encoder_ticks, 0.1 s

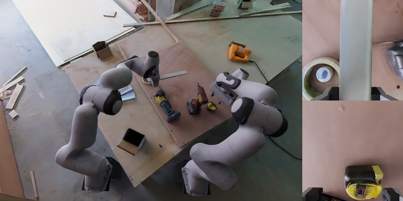R joints -46 27 24 -116 2 120 75, 499 -504 134, -23 33 -92, -80 -59 0, 69. L joints -15 45 -17 -82 15 125 81, 640 -10 153, 0 0 -100, -95 -31 0, 32. Camera -93 -6 1224, 45 0 -89, 3 -100 2
1525,2355,2324,734,2070,3415,2901,69,1879,2559,1852,1115,2217,3466,2971,32

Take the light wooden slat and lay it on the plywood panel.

1561,2329,2338,772,2070,3396,2981,70,1879,2559,1852,1115,2217,3466,2971,0
